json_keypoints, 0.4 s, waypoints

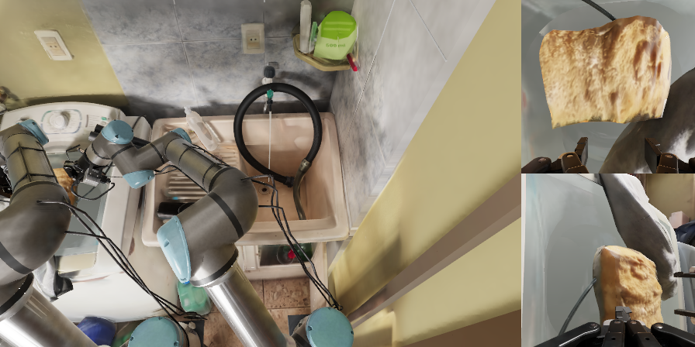R 497 547 186, -4 71 -70, -4 70 71, 0. L 490 722 180, 9 0 -100, -99 9 -9, 62. Camera -111 -31 1067, 57 -3 -82, -5 -100 0
{"right": {"points": [502.5, 461.8, 271.0, 497.6, 539.6, 179.2, 496.8, 554.0, 193.7]}, "left": {"points": [479.7, 722.3, 299.8, 449.0, 725.6, 176.7, 530.8, 718.3, 183.7]}}

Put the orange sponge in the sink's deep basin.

{"right": {"points": [497.8, 483.1, 214.9, 494.8, 561.1, 123.3, 494.3, 575.3, 137.5]}, "left": {"points": [481.5, 707.2, 249.5, 450.7, 710.7, 126.4, 532.5, 702.6, 133.4]}}
